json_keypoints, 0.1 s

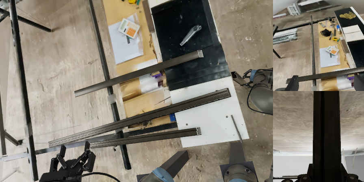R 522 -411 -448, 1 92 -40, -100 1 0, 41. L 357 209 654, 82 10 -56, -4 -97 -22, 88. Camera 370 -321 1269, 16 38 -91, -21 -89 -41
{"right": {"points": [521.7, -520.5, -399.5, 553.1, -410.7, -447.4, 491.7, -410.3, -447.6]}, "left": {"points": [259.1, 197.1, 721.7, 355.3, 156.2, 641.9, 359.7, 261.0, 666.0]}}

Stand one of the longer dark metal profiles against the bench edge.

{"right": {"points": [522.4, -518.3, -398.6, 565.5, -408.8, -447.4, 479.6, -408.8, -447.7]}, "left": {"points": [259.2, 197.1, 721.7, 355.3, 156.1, 641.8, 359.8, 260.9, 665.9]}}
